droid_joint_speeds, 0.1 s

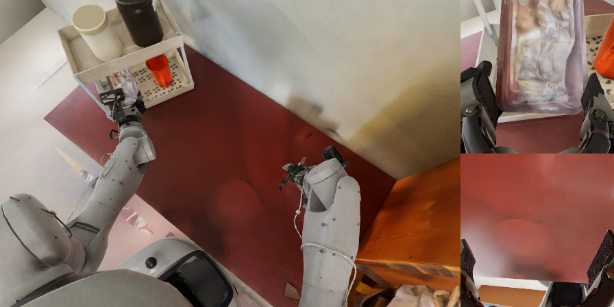R joints -31 -96 43 -52 -45 45 78, 496 54 153, 10 23 -97, -7 -97 -24, 119. L joints 93 -88 -122 -79 68 32 7, 275 660 106, 34 90 -26, 94 -35 0, 85. Camera 232 51 966, 20 24 -95, 76 -65 0

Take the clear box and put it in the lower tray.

[0.07, 0.06, -0.17, 0.00, 0.18, 0.03, -0.07, 0.00, -0.13, 0.24, -0.01, 0.18, -0.06, -0.01, -0.56, 0.63]
